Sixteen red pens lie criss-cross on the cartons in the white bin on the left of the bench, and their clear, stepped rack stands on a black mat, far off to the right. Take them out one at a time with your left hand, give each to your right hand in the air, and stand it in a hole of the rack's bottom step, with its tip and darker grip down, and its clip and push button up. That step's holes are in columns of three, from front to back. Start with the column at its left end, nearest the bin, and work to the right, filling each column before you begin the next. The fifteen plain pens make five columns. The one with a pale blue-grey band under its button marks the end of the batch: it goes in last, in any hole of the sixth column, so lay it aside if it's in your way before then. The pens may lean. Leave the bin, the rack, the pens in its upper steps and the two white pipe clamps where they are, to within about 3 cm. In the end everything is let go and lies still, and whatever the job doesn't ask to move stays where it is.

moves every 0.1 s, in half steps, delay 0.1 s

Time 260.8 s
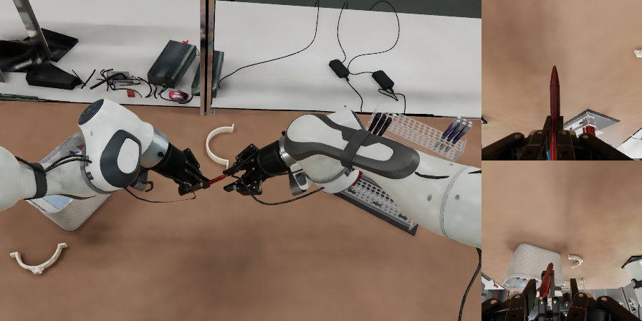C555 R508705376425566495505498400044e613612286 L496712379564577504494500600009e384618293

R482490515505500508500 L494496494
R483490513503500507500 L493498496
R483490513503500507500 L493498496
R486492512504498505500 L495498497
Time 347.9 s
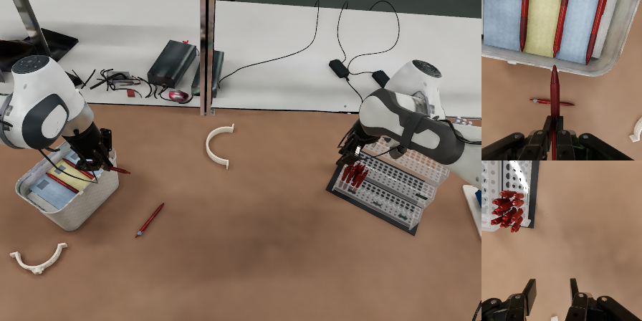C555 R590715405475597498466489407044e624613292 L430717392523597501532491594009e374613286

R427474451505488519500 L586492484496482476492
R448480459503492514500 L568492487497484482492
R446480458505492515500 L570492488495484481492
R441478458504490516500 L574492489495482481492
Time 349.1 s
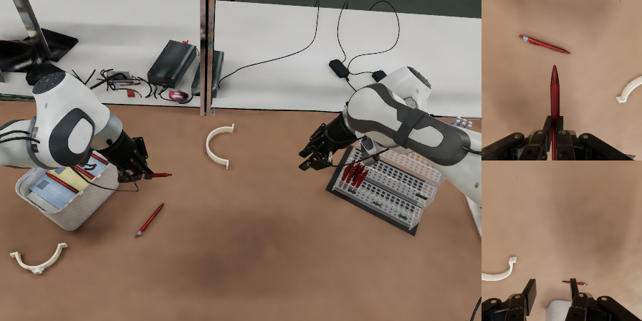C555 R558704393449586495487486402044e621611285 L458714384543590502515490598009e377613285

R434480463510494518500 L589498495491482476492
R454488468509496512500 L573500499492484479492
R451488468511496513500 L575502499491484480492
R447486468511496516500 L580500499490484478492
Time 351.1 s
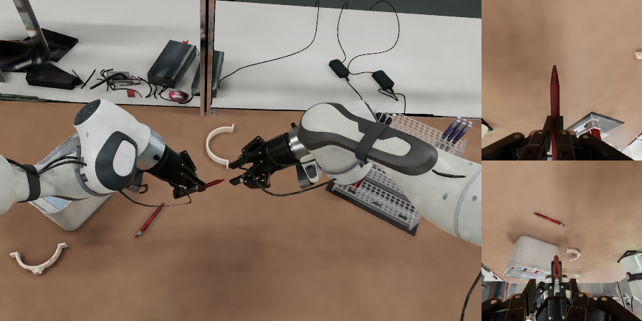C555 R510698376423564494507499400044e614611283 L493711376562578503497498600009e384617290

R483526513 L516500512497496493492
R482524515 L510500506
R482524515 L504498500
R481526516 L499496497
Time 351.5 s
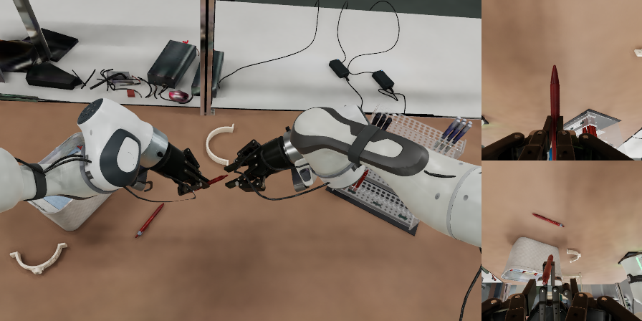C555 R508700376424564494507499400044e613612285 L496712378564577503495500600009e385618292

R481526516 L498496496
R485522517 L495496497
R491518515 L495498497
R493516515 L495498497
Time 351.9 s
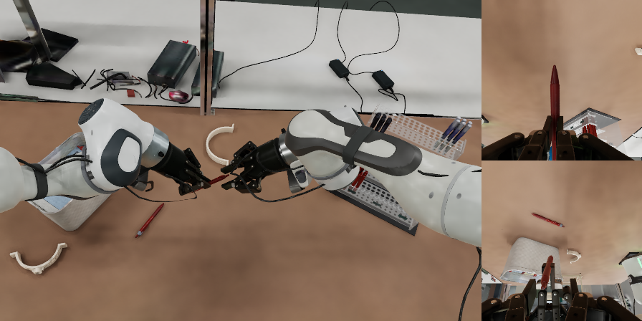C555 R506702376424564494507499400044e613612286 L496711378565576503495500600009e385618292

R495514516 L495498497
R496512514 L495498497
R496512514 L495498497
R497512512 L495498497
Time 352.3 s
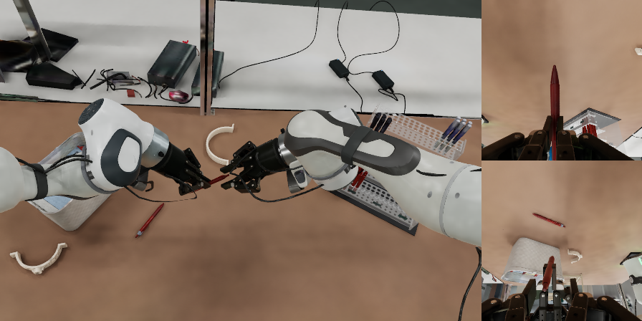C555 R506702377424564495506500400044e613612287 L496711378565576503495500600009e385618292

R498508508 L495498497
R500504507 L493500496
R502500504 L493502496
R503498502 L493502496
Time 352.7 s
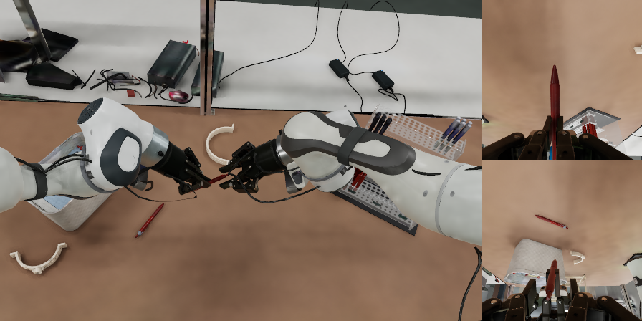C555 R505704378424564496505500400044e612613288 L496711379565576504495499600009e385618292

R503496499 L496504495
L498502496
hold
hold
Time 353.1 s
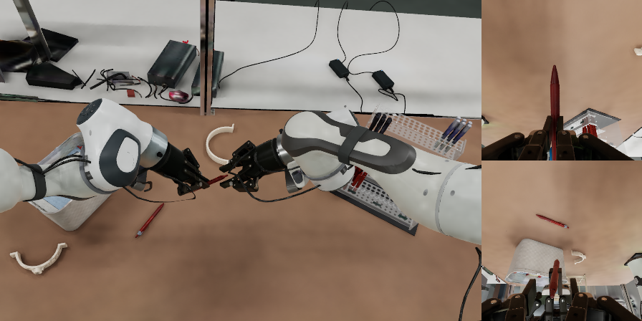C555 R505704378423564496505500400044e612613288 L495711378564577504495500600009e384618292

hold
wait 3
R502500497500500500460
R502500497500500500460
R502500497500500500460
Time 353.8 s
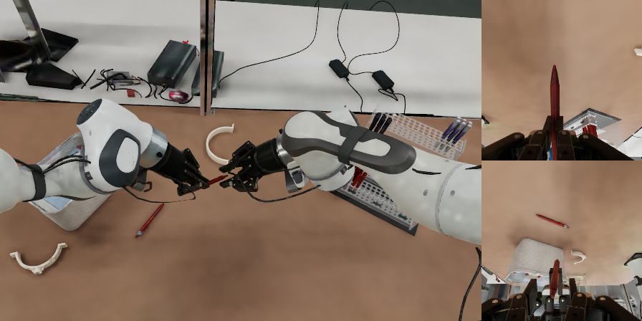C555 R505704378423564496505500400033e612613288 L495711378564577504495500600009e384618292

R502500497500500500474
R502500497500500500489
R502500497500500500491
R502500497500500500491
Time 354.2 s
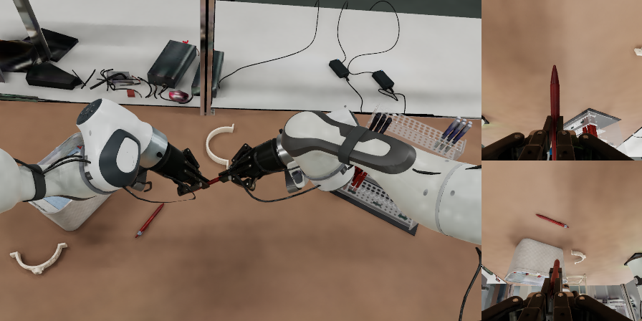C555 R505704378423564497505500400009e612613288 L495711378564577504495500600009e384618292

R502500497500500500491
hold
R502500497
R502500497
R502500497
R502500497
R502500497
R502500497
R502500497
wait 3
L499500502500500500517
L499500502500500500517
L489490503500500500517
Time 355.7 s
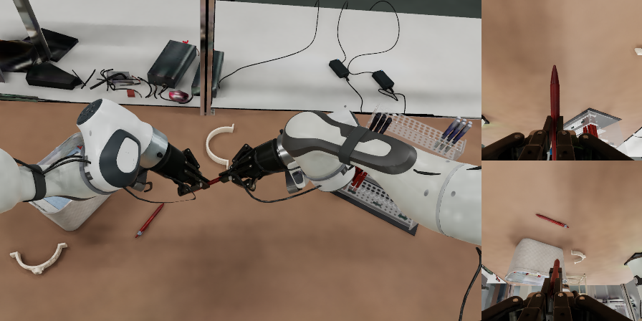C555 R505704378423564496505500400009e612613288 L496711378564576503495500600018e384617291

L480482502500500500507
R526484507 L464476502
R555470510 L451472501
R553472509 L457480498
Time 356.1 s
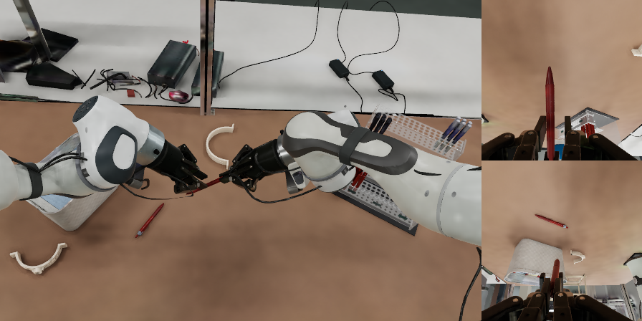C555 R507703378423564496505500400009e613612287 L493709379565576504494500600025e383617291

R570474512498502492491 L454488496500502504500
R579480512495504485491 L454496496501504505500
R591486515492506479491 L450500498503506507500
R573492514492506481491 L457502498503504507500
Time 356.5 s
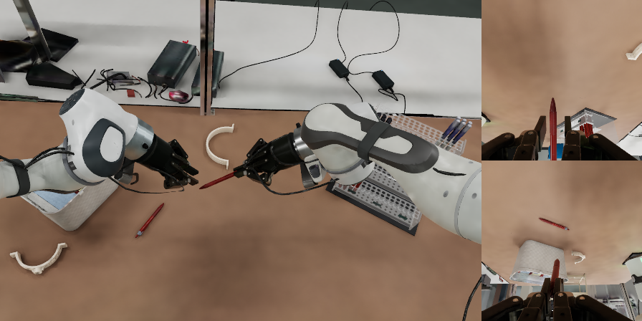C555 R516699380424565496504499400009e615611283 L487707380564576503495500600025e381615289

R578494514492510479491 L453504500504506509500
R584500515490512473491 L451506501506508513500
R594500519487514467491 L445508502507510516500
R577498516489512472491 L450508502507510516500
